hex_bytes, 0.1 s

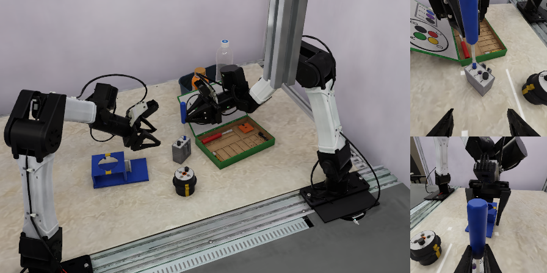R -59 765 999, -86 9 -50, -50 1 87, 15. L -158 801 958, 81 54 23, 27 0 -96, 60. Camera 909, 0 64 77, 100 1 0

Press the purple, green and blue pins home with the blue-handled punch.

7E2800803800800800FFF8008008008008008005D1
